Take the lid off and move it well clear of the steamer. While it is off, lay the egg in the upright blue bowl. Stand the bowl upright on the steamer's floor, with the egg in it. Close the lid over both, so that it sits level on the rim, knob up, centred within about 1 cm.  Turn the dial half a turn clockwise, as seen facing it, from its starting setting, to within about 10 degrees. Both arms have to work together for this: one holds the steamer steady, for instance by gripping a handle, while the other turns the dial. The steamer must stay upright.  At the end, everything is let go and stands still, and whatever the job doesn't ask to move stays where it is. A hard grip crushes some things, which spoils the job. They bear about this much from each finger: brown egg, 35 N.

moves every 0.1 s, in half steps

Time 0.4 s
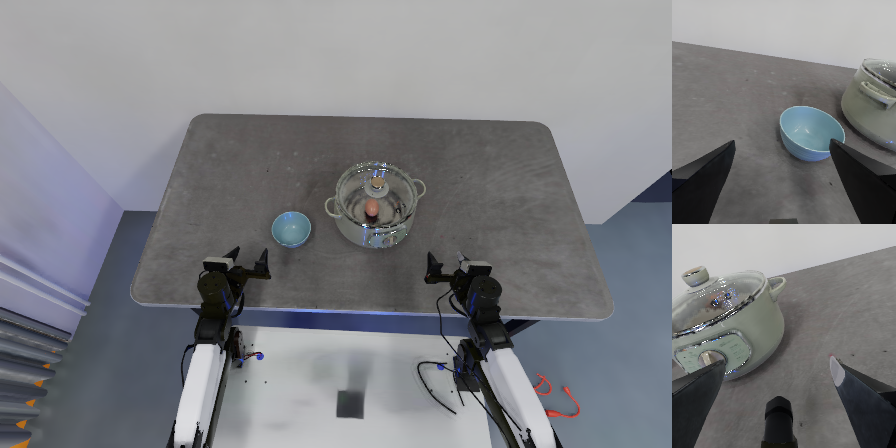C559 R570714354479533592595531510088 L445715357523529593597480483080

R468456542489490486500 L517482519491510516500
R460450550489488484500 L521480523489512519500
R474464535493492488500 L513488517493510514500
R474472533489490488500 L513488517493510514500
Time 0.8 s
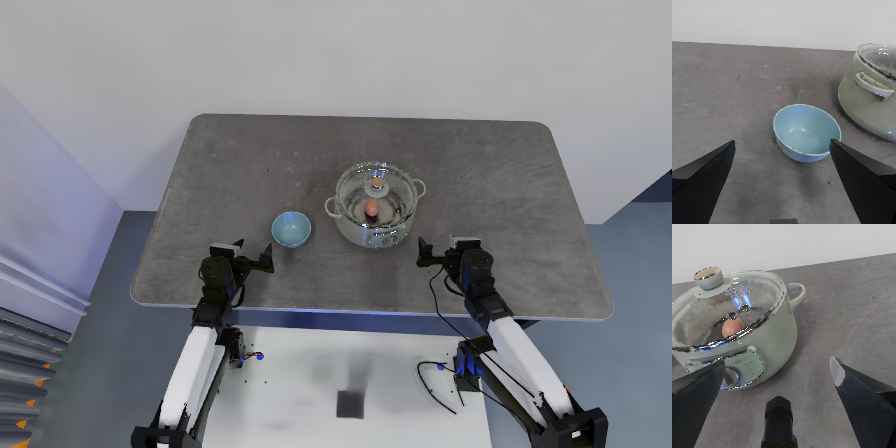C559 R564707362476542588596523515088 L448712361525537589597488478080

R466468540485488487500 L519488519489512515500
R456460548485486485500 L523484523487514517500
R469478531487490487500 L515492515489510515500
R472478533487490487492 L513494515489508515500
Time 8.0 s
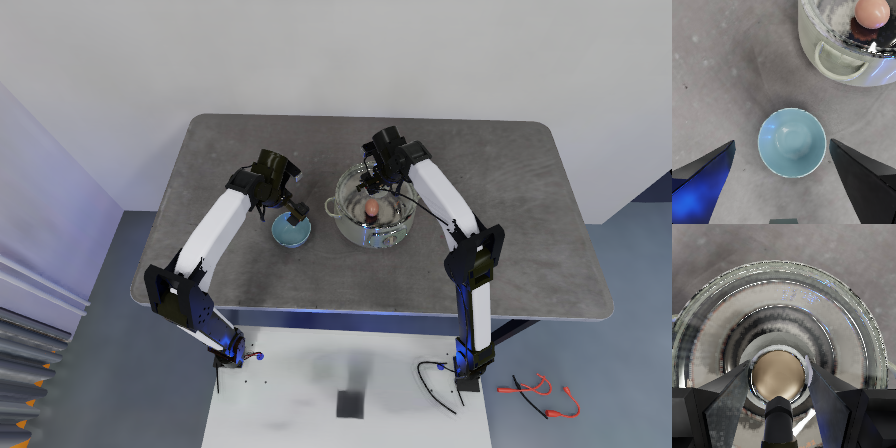C559 R528705402482591537589500545045 L469699383518588543574516435080

hold
hold
hold
hold
R500486500
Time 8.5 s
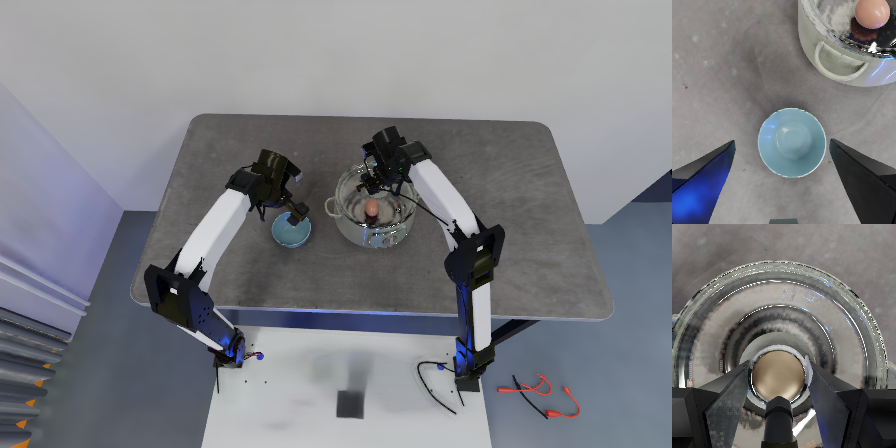C559 R528705402482591537589499545045 L469699383518588543574516435080

R500476500
R500458500
R500442500
R522434507506506504490 L526504507498494498500
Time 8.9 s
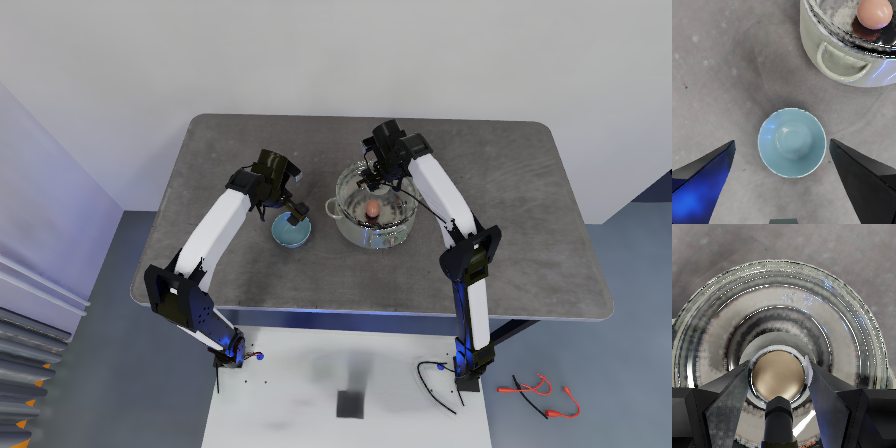C559 R529699402483592535589499545045 L470699384518588543574517435080

R543446514504510502490 L553506514498488498500
R565476521502516500490 L569508517498482496500
R575488526504520502490 L569508519500480496500
R575490528506520502490 L567508521500478496500
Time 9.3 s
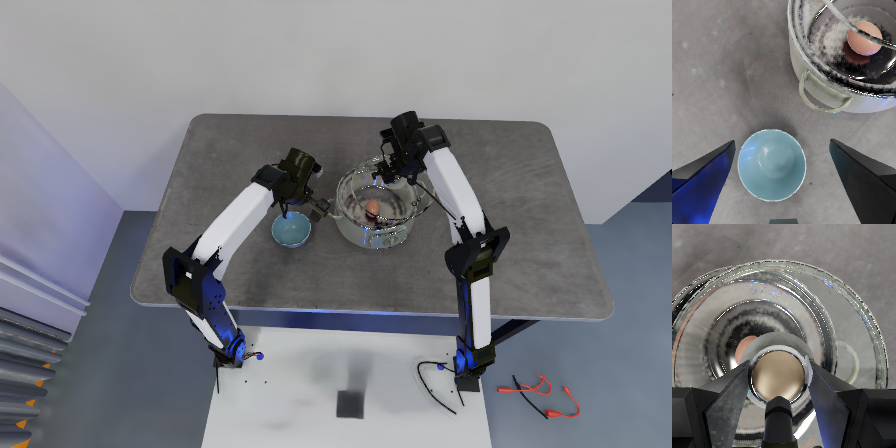C559 R541697404487593534593499536045 L483700386516589543579515441080

R543480524508512504490 L541504514500484498500
R541478524510512504490 L539504514500484498500
R549480522508514506490 L549504518500482498500
R569480527508518506490 L567510519498482496500
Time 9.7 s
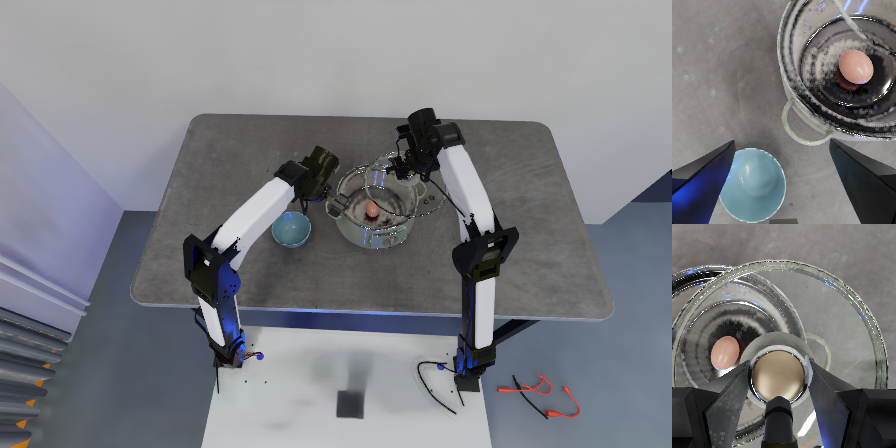C559 R551697406490593536596500528045 L493701390514588545584513448080

R551480524510514502490 L539508510498486498500
R547482520508512502490 L537508512498484498500
R549484516508512504490 L551506516498482498500
R569482517508516506490 L569512517498482498500
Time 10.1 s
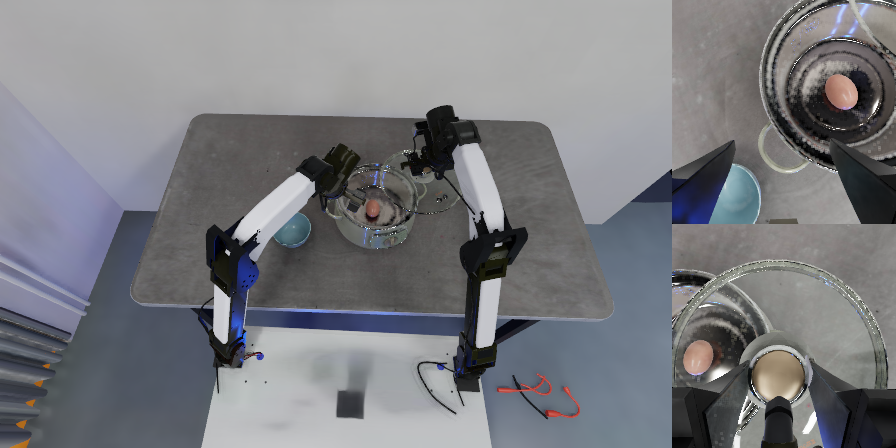C559 R562697408493593536598500519045 L504702393512588545589511455080

R555482517508514502490 L538512508498486500500
R549482516510512502490 L531518511498484500500
R551482514508514504490 L541522516498482498500
R569482513508518504490 L557532515498480498500
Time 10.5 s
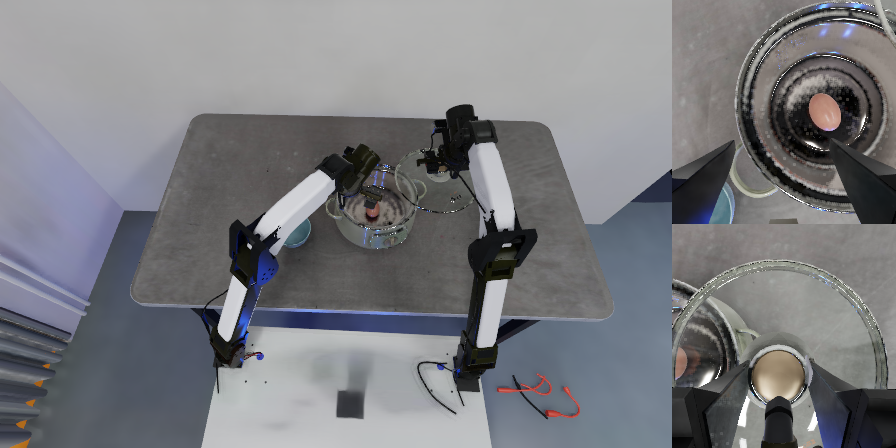C559 R571697409496593537599500512045 L512704395510589545592509462080

R555480513510516500490 L534524506498486500500
R551480510510514500490 L522528507498488502485
R552482508508514502490 L525536513498488502485
R570482509508518504490 L535552512496490502491
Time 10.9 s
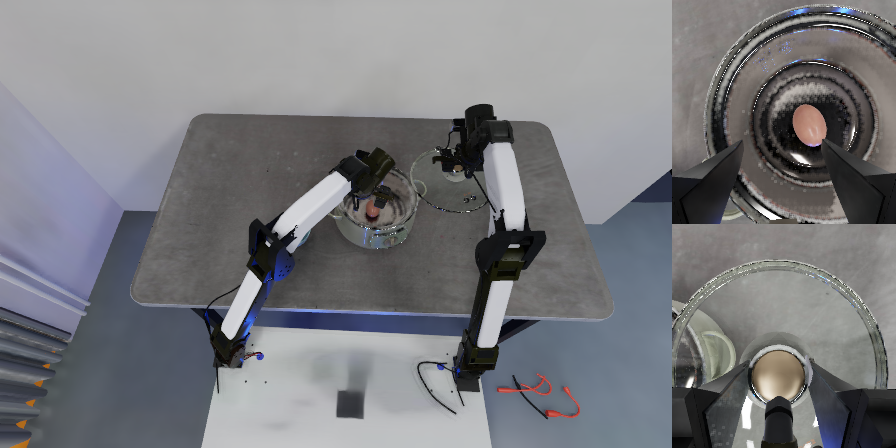C559 R585697409500593537600500501045 L520710397507589544595508469066

R556484507508516500490 L520536505496492504500
R550482506508514500490 L510524504498494502500
R544482506508512502490 L506520506500494502500
R548482506508512502490 L508526506500494502500
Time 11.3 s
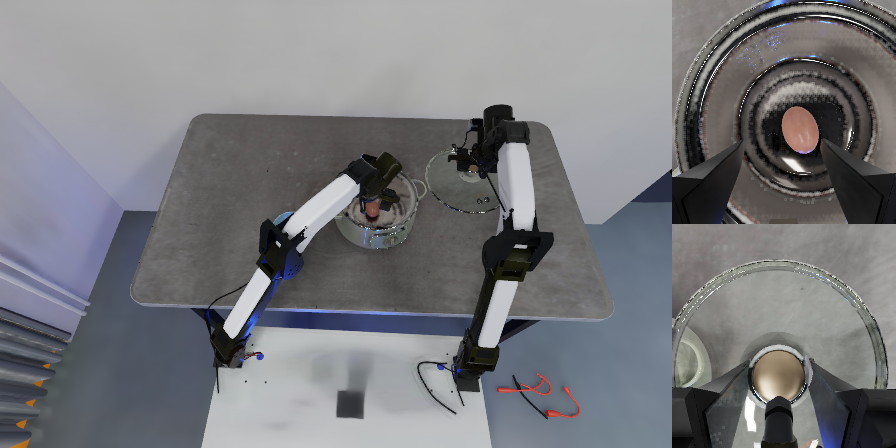C559 R593697409503593537600499493045 L523714397506590543595508471065

R550482506508514500490 L508526504
R536482508510510500490 L506516506
R526484509508508500490 L504512508
R521484511508506500490 L502514506500496502500
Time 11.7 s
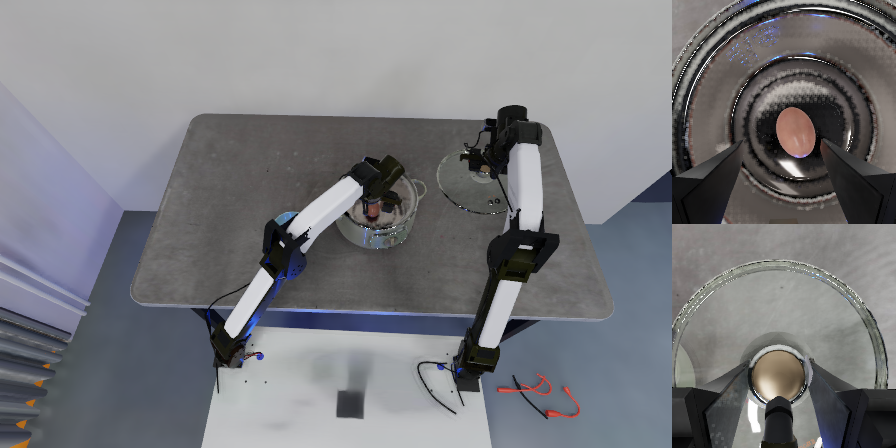C559 R602696408507593537599499485045 L525718398505590543596508472065

R521484511508506500490 L502514504
R519488511508506502490 L500514502
R518490509508506502490 L500512502
R519490511508504500490 L500512502
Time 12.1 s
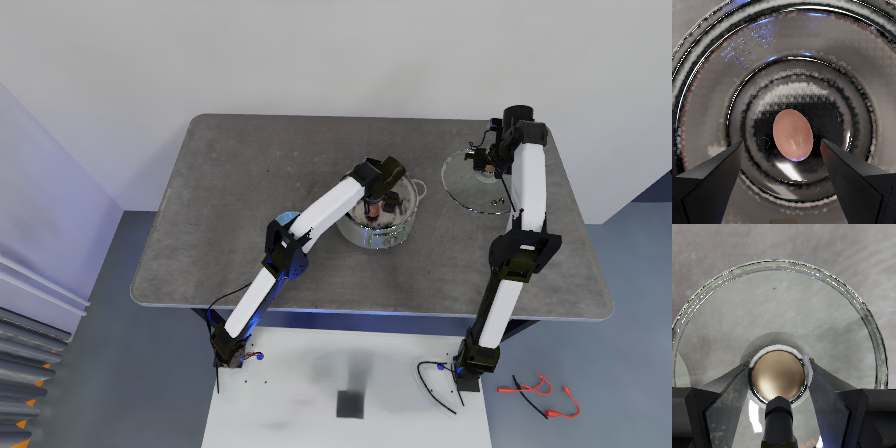C559 R605696407508593537598499483045 L526719398505590543596507473065

R517488511508504500490 L500512502
R513486511508502500490 L498512502
R507486514508502500490 L498510504
R503484514508500500490 L498506504
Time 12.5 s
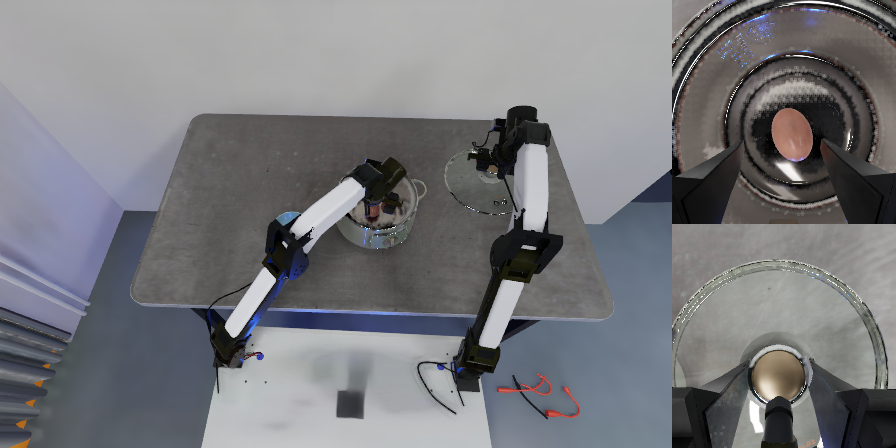C559 R607696407509592537598499481045 L526720398505590542596508473065

R503486512508500500490 L498504504
R503488512506500500490 L496508502
R501490512506500500490 L496508502
R501490512508500500490 L496508502
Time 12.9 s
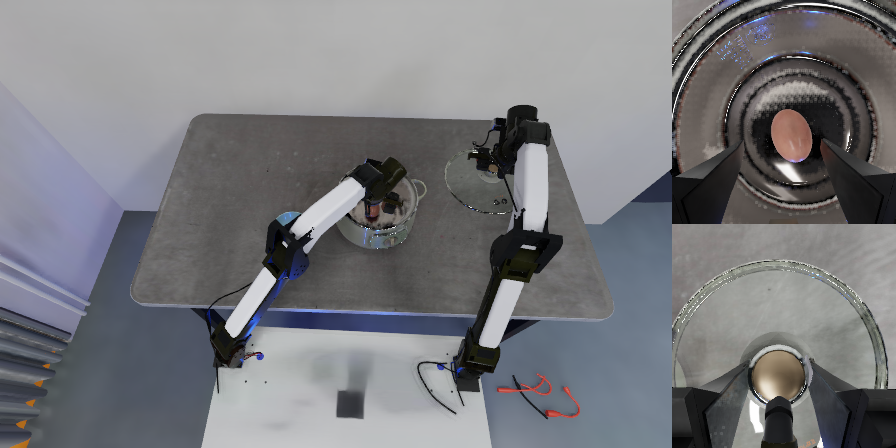C559 R607696407509593537598499481045 L526720398505590543596508473065

R502490510508500500490 L496506502
R502486510508500500490 L496506502
R503480512510500500490 L496504502
R501480512510500500490 L496504502
R501478512510500500490 L496504502
R501478512510500500490 L498504504
R503480512510500500490 L498504502
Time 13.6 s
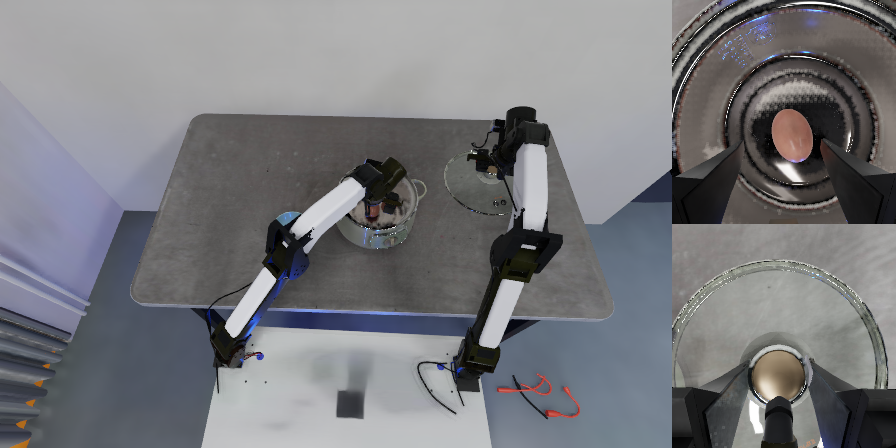C559 R607697407508593536598499481045 L526720398504590543596508473065

R503480512510500500490 L498504502
R501480512510500500490 L498504502
R501480512510500500490
R503480512510500500490 L498504502
R501480512510500500490 L496506500
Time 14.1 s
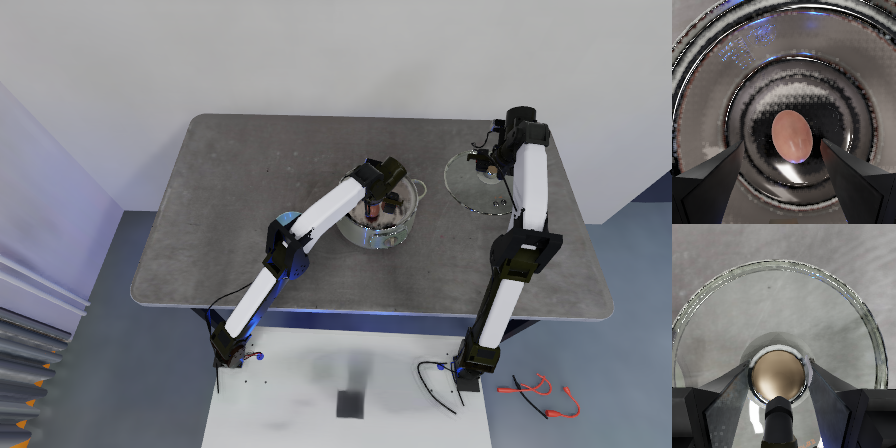C559 R607697407508593536598499481045 L526720398504590543596508473065

R501480512508500500490 L498506500
R501480512508500500490 L498504502
R503482512508500500490
R502488510508500500490 L498504502
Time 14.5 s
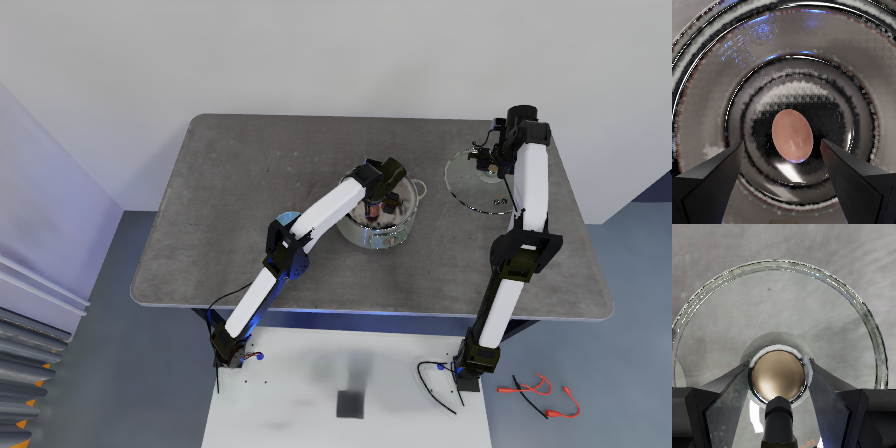C559 R607696407509593537598499481045 L526720398504590543596508473065

R502488510508500500490 L498504502
R501488512508500500490 L498504502
R501482512508500500490 L498504502
R503482512508500500490 L498504502
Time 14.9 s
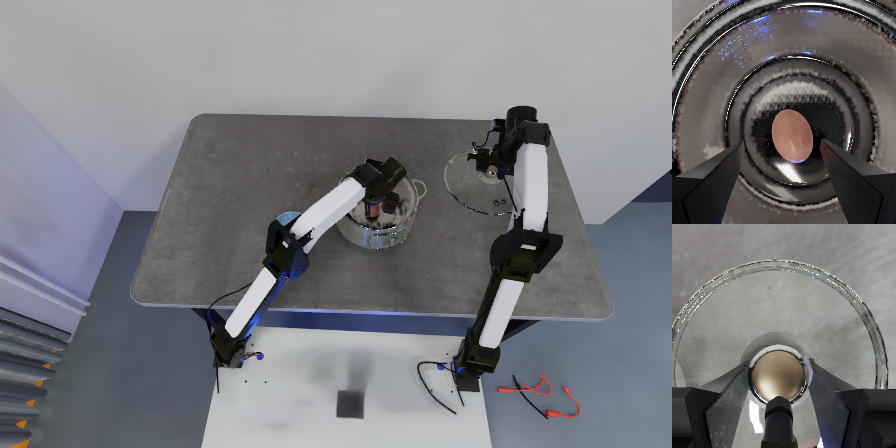C559 R607697407508593536598499481045 L526720398504590543596508473065

R503484512508500500490 L498504502
R503488512508500500490 L498504500
R501488512508500500490 L496506500
R501488512508500500490 L496506500
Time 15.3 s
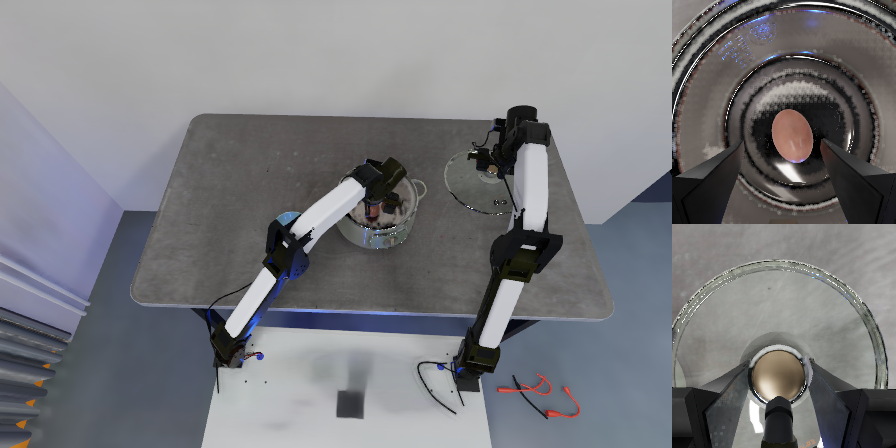C559 R607696407508593537598499481045 L526720398504590542596508473065

R503486512508500500490 L498504502
R503486512508500500490
R503486512508500500490
R503486512508500500490 L498504502
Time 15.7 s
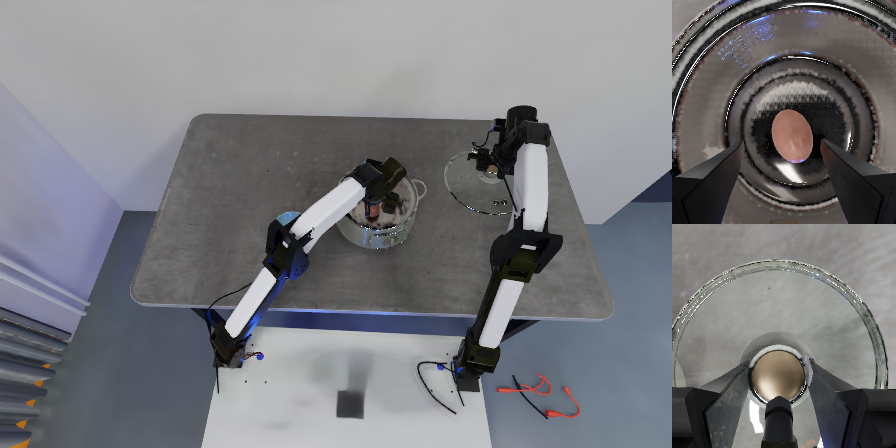C559 R607696407508593537598499481045 L526720398504590543596508473065

R501486512508500500490 L498504502
R500486510508500500490 L498504500
R500490508 L496504500
R500490506 L496504500
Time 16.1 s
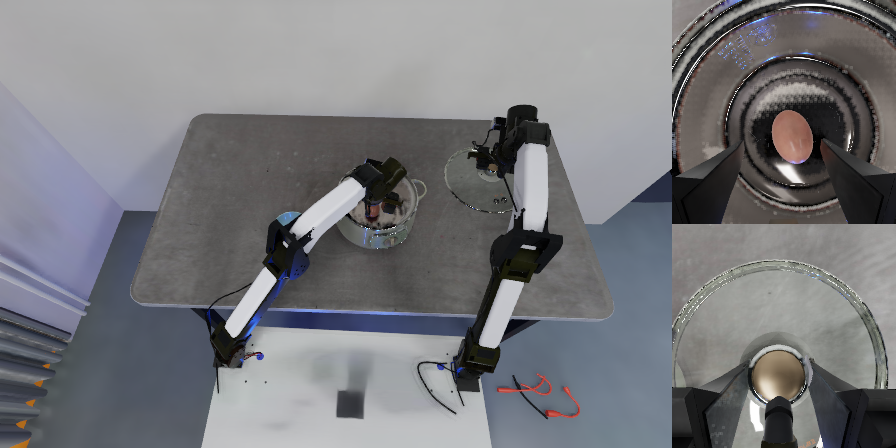C559 R607696408509592539598499481045 L526720398504590543596508473065

R500492504 L498504500
R500492502
R500492504
R500492504
R500492504
R500492502 L508522502498492498500
R500492504 L514536501498488496500
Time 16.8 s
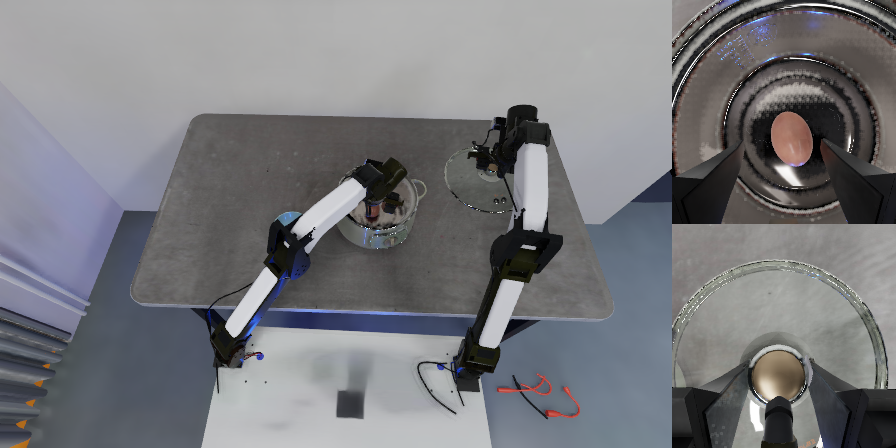C559 R607696408509592539598499481045 L526722399503590543597508476065

R500492504 L516540499498488496500
R500492504 L510530504500494498500
R500492504 L504524508
R500492504 L500522508500498500500
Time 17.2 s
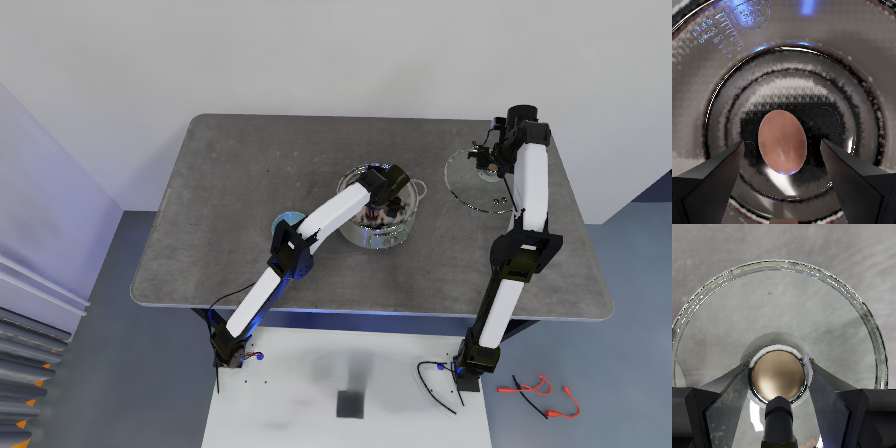C559 R607696408509592539598499481045 L528728399503591542598507479065

R500492504 L500520508498498502500
R500492504 L498518508
R500492502 L496520504
R500492502 L496518504498500502500
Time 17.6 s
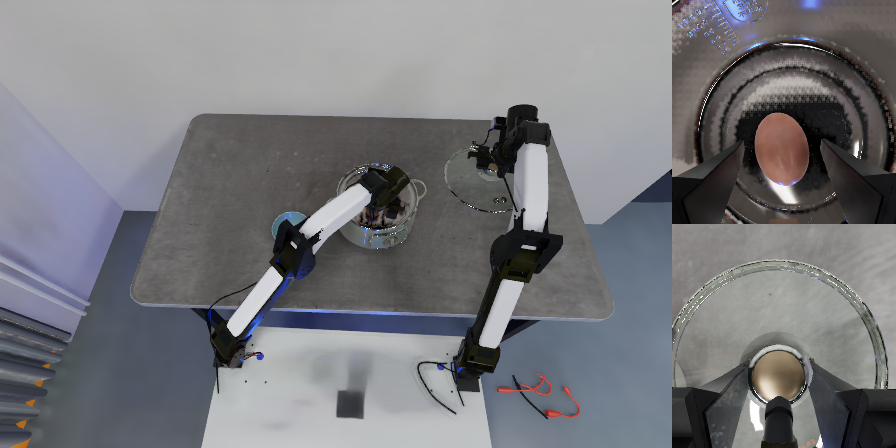C559 R607695409508592539598499481045 L528731399501591541598507480065

R500494502 L498514506
L498508504498500500494
L500504504500500500494
L500502502500502500488
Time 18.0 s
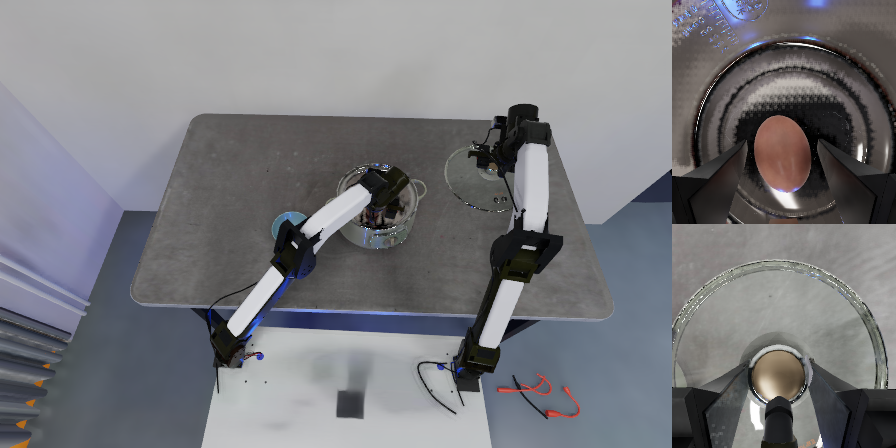C559 R607695409509591540598499481045 L528732400501591541598508480058

L498504500498502500488
L500502500500502500488
L500500502500500500488
L500498502500500500489
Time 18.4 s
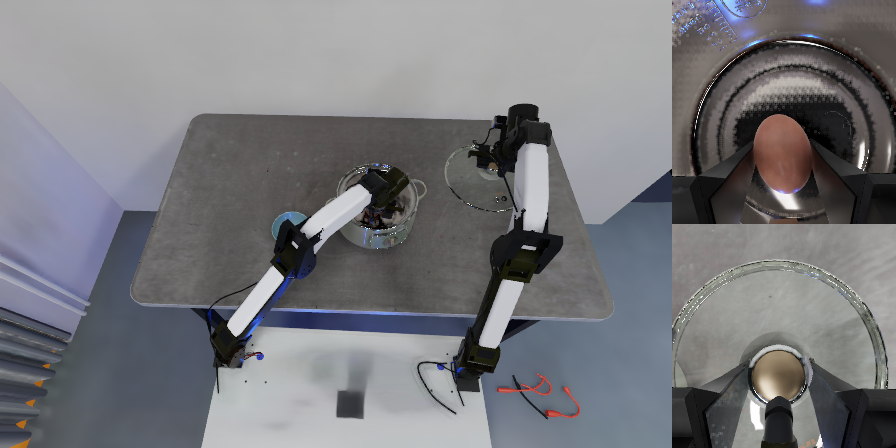C559 R607694409509591540598499481045 L528733400501591540598508480043

L500498500500500500493
L498502500500500500494
L500502500500500500494
L502498502500500498504
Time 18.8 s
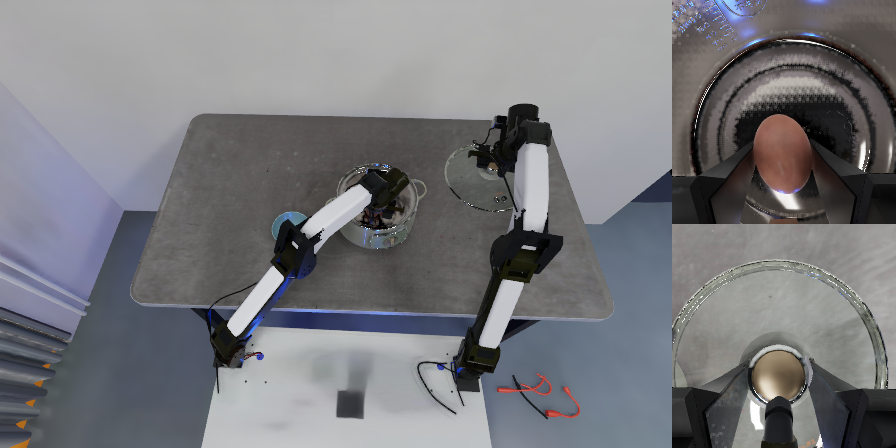C559 R607694409509591540598499481045 L528733400501592540598508480043

hold
hold
hold
hold
L498474498498498490500
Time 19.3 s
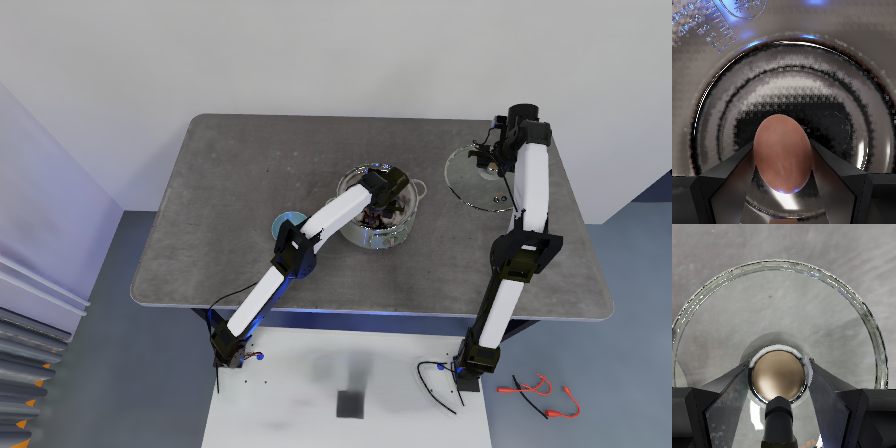C559 R607694409509591540598499481045 L528733400501592540598507480043

L496446494495494478500
L496410494492488466500
L500390494494486458500
L491400486490486458500
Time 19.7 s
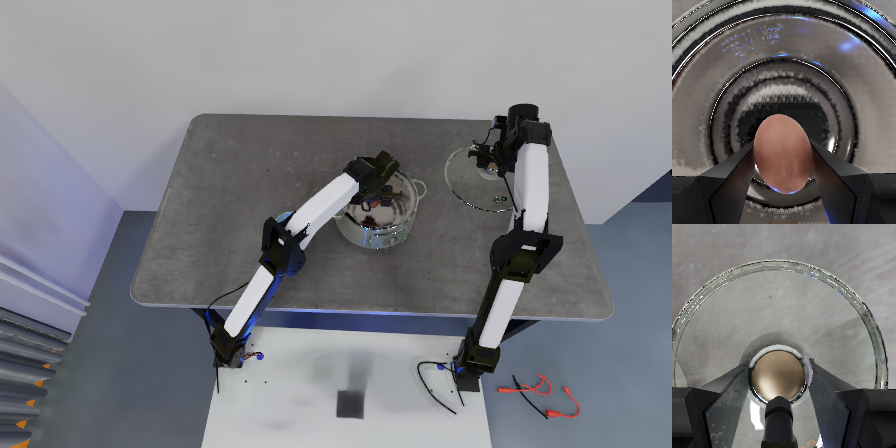C559 R607694409509591540598499481045 L527717399517592536598487487043

L483410485490488458500
L465432486487482473500
L449446486485476487500
L457470484486482497500
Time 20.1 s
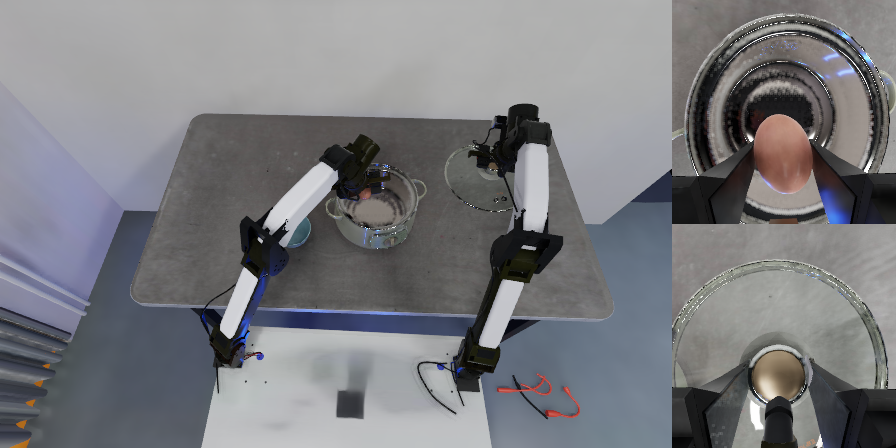C559 R607694409509591540598499481045 L519706397526591531596472501043

L449484482486482503500
L437490481486482505500
L423492480484478507500
L423492482484478509500
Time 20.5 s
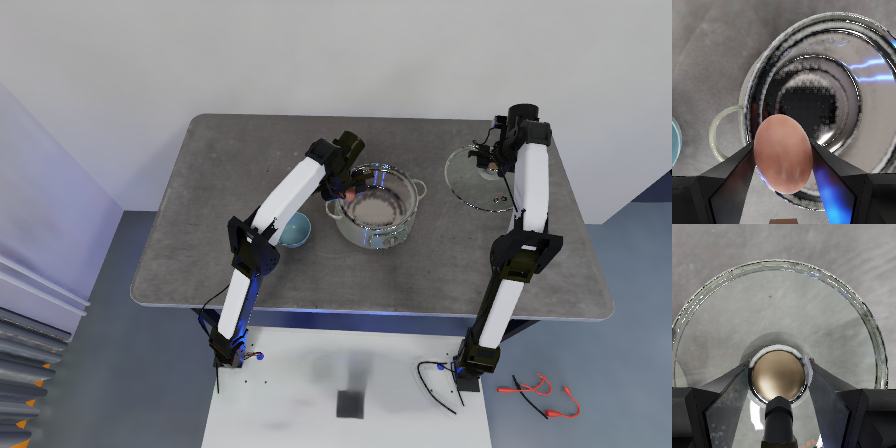C559 R607694409509591540598499481045 L507705394519595525596476516043

L425494480482478509500
L421496478482478509500
L449494484488486505500
L451496484490486504500
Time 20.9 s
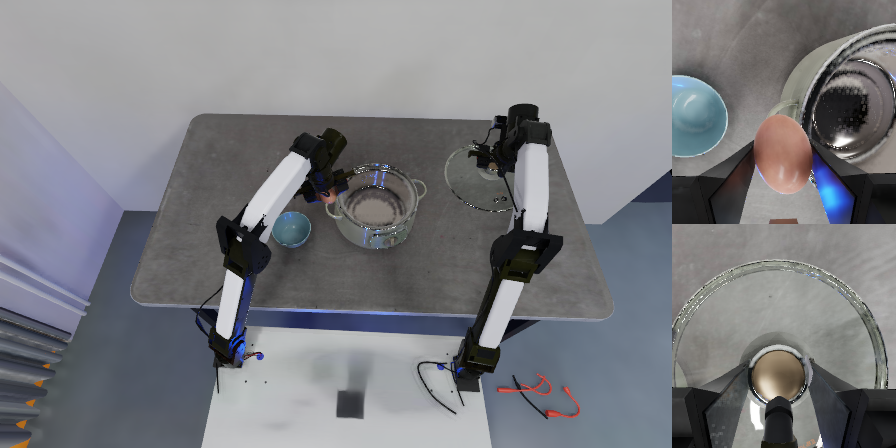C559 R607694409509591540598499481045 L495705391512598518594484530043

L443502479486482507500
L427502479484478509500
L427514481484476507500
L431526479486476507500
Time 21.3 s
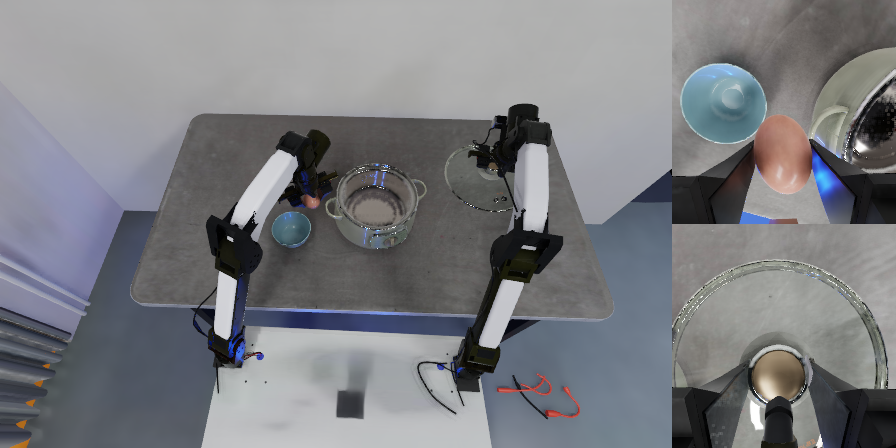C559 R607694409509591540598499481045 L482708388505600508589492544043

L441528481490476504500
L451538486496476500500
L460542492500476500500
L468542496502478498500
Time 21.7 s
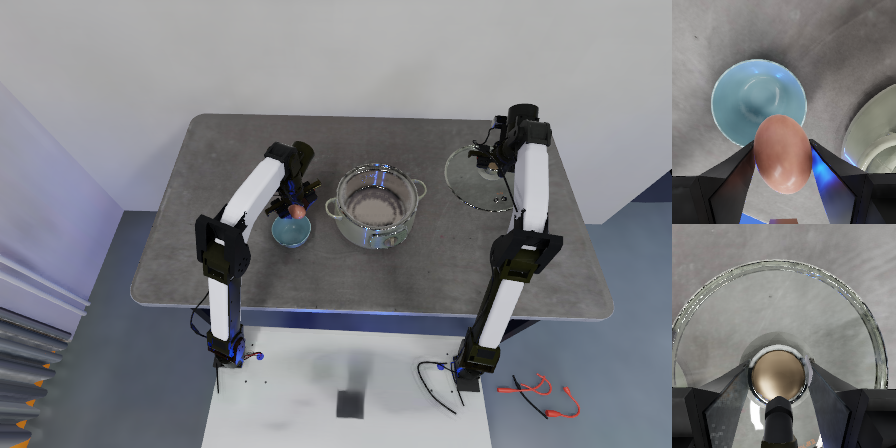C559 R607694409509591540598499481045 L472716385502600504582496558043

L476532497502482498500
L484518499504488498500
L488514499502490498500
L490514498502492500500
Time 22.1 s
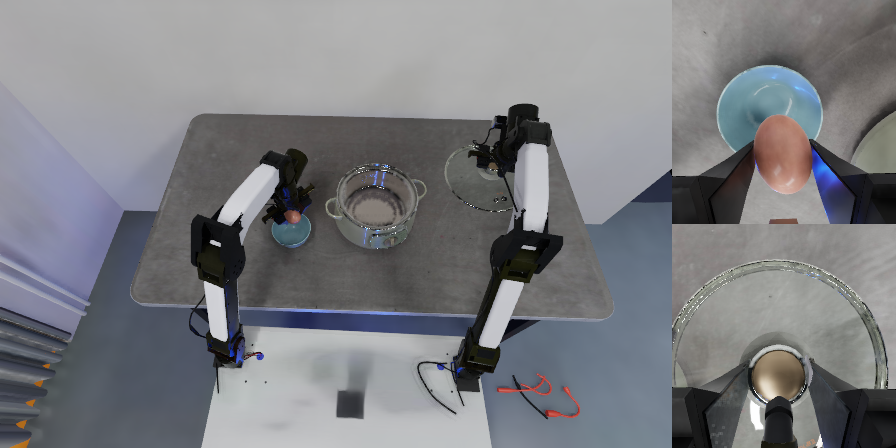C559 R607694409509591540598499481045 L469722384502600504577496564043

L490514496502492500500
L490510496502494500500
L490506498502494500500
L490506500502494500500
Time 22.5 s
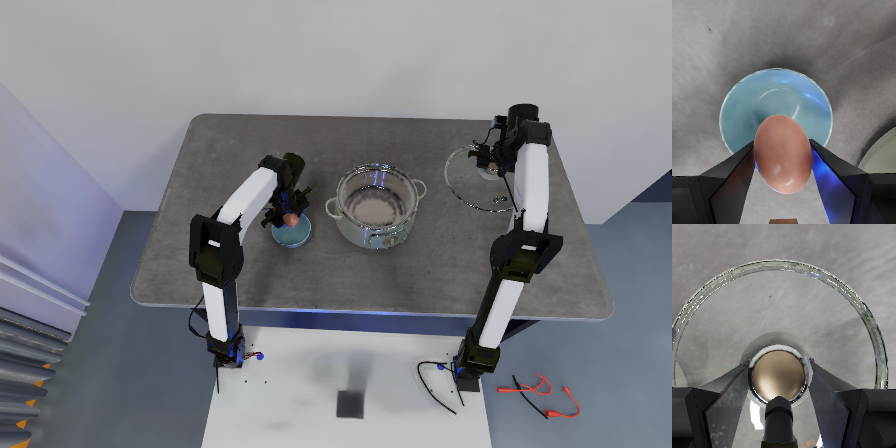C559 R607694409509591540598499481045 L467724384502600504574496567043

L492508498
L492506498502494500500
L494502498
L496496500
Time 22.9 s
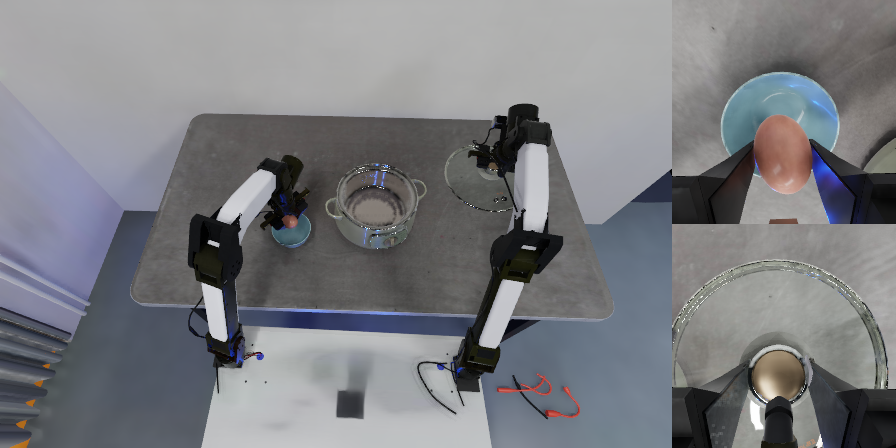C559 R607694409509591540598499481045 L466727384502600504572496569043

L498494498
L498494498
L498494498
L498496498
L498496498
L500496500
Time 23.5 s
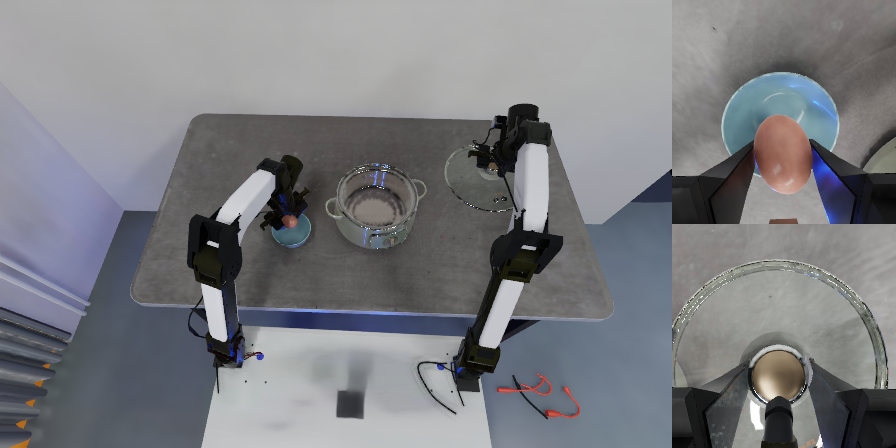C559 R607694409509591540598499481045 L466726384502600504572496569043

hold
hold
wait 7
L500530500
L502560500
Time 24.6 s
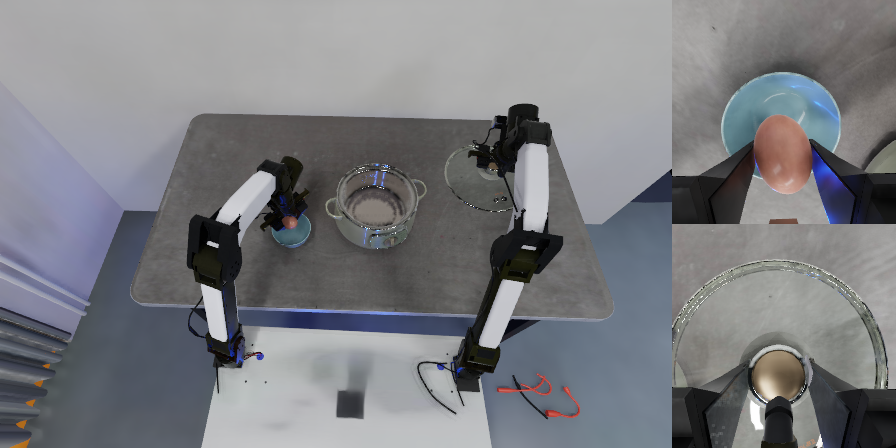C559 R607694409509591540598499481045 L466727383502600505572495569043

L502550502
L502548506
L502554506
L502556502
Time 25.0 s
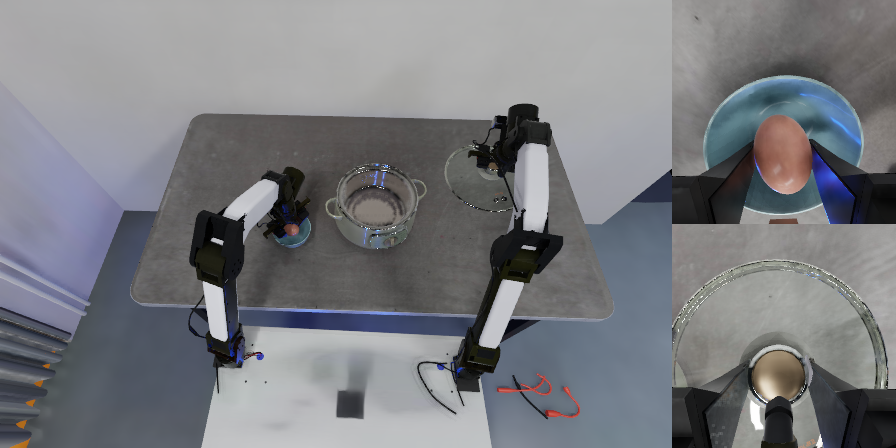C559 R607694409509591540598499481045 L466737383502600504572496569043

L502542502
L502526504
L500520502
L500512500500500500514
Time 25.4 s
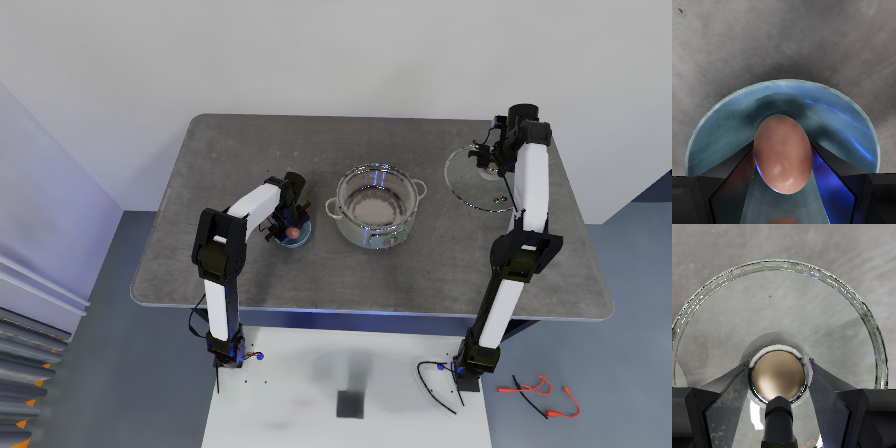C559 R607694409509591540598499481045 L466742384502600505572495569045

L500508500498500500512
L500506500498500500508
L498506500
L498506498
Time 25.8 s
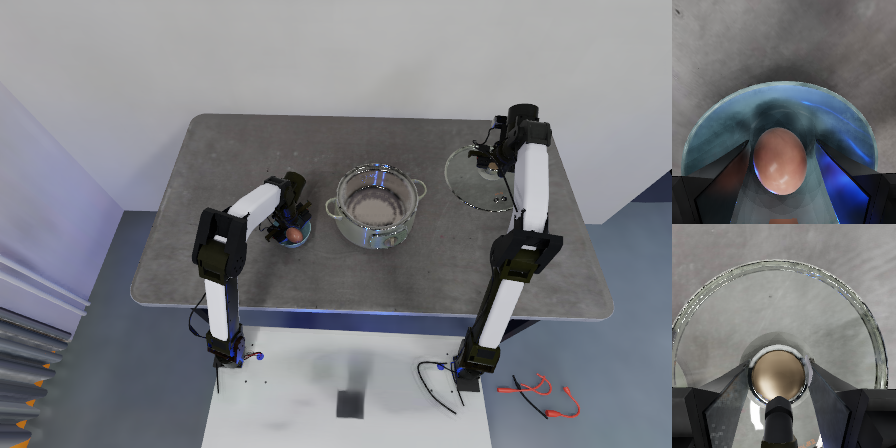C559 R607694409509591540598499481045 L467743384502600505572495569055

L498506498
L500474498502502496500
L500440498506502490500
L483436483509502486494
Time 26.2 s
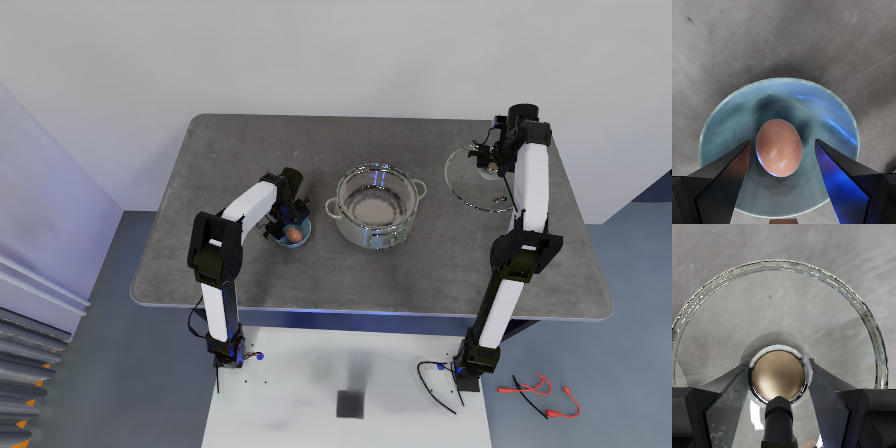C559 R607694409509591540598499481045 L466735384506599509572490569054

L471458469509500486494
L468480463507502488488
L479486475507502488488
L483494483506504490488
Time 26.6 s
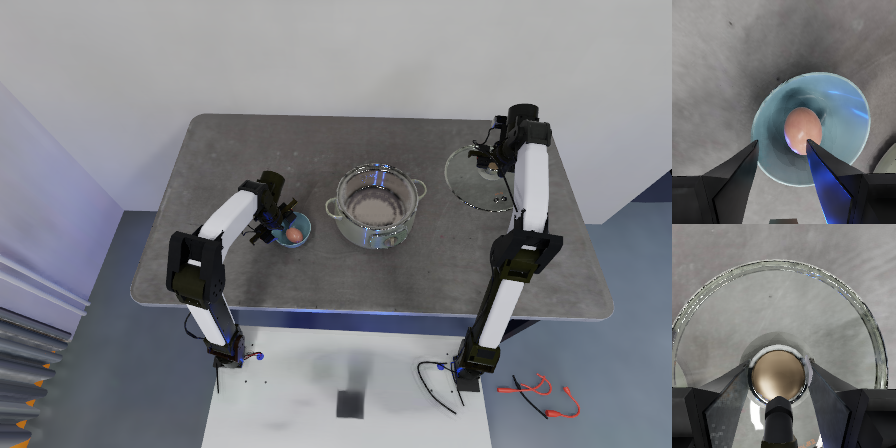C559 R607694409509591540598499481045 L460730378512598513570482569040

L485502485504504492494
L487504487502502494500
L491504488504502494500
L494504490504502494500
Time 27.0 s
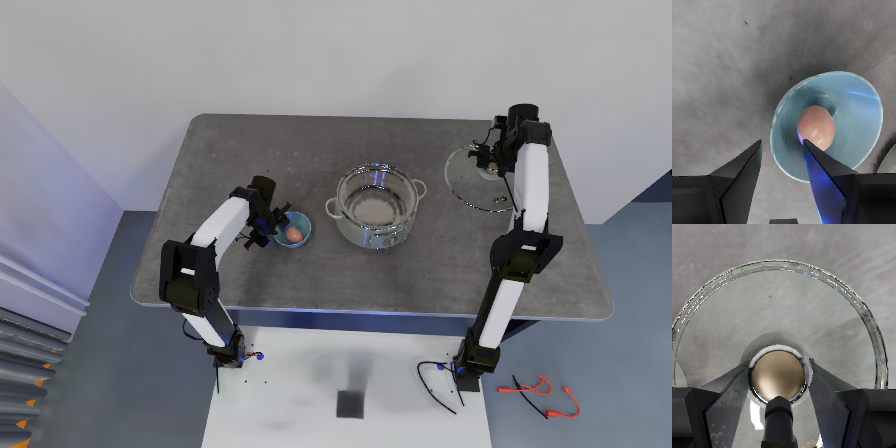C559 R607694409509591540598499481045 L457731375515598515570479568035

L494504492
L492502492
L494502492
L498502496
